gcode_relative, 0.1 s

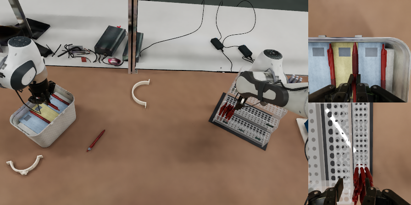R 633 -528 166, 0 -1 -100, -85 52 -1, 44. L 616 379 178, 0 2 -100, 84 -55 -1, 9. Camera -10 -6 1097, 57 -9 -82, -3 -100 9

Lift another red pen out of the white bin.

T1 G91 G1 X-1.2 Y3.2 Z13.4 A0.0 B0.0 C0.0 S43.9
T2 G91 G1 X-3.3 Y-9.2 Z11.5 A-0.6 B0.0 C0.4 S0.1
